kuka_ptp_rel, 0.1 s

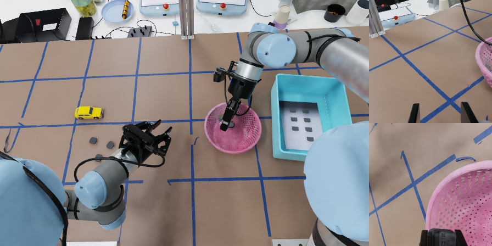R joints 93 -60 87 -78 -70 -66, 469 -119 124, -61 34 -72, 63 -35 -70, 29. L joints -95 -116 -148 53 65 19, 463 85 146, 74 -50 -45, -59 -81 -8, 42. Camera 167 -10 806, 42 4 -91, -2 -100 -5

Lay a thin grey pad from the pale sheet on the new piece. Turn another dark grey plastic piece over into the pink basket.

R: PTP_REL {A1 0.15, A2 -1.36, A3 2.08, A4 -3.39, A5 -1.36, A6 0.94}
R: GRIP(0.0)
L: PTP_REL {A1 0.68, A2 1.80, A3 0.43, A4 -4.55, A5 -0.09, A6 1.85}
